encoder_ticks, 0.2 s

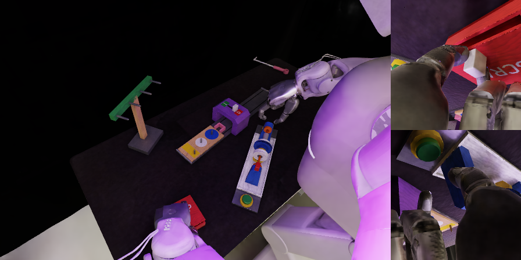R joints 42 -58 26 116 -122 27 -12, 348 -82 77, -5 18 -98, -95 -31 -1, 31, tips -57 -74 197, -51 -110 196, -28 -77 100, -9 -79 93, 10 -87 83. L joints 105 -104 -54 104 -119 -12 17, 245 404 56, -2 -17 -99, 99 -13 0, 17, tips -46 83 194, -47 110 195, -23 75 103, -3 77 97, 16 85 87. Camera 59 525 703, 52 -42 -75, -63 -78 -1
2525,1393,2343,3373,658,2352,1914,31,-57,-74,197,-51,-110,196,-28,-77,100,-9,-79,93,10,-87,83,3241,863,1439,3234,696,1907,2242,17,-46,83,194,-47,110,195,-23,75,103,-3,77,97,16,85,87

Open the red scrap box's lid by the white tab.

2525,1393,2343,3373,658,2352,1914,34,-57,-75,197,-51,-110,196,-28,-77,100,-9,-79,93,10,-87,83,3244,884,1494,3236,726,2039,2279,12,-46,83,194,-47,111,195,-23,75,103,-3,77,97,16,85,87
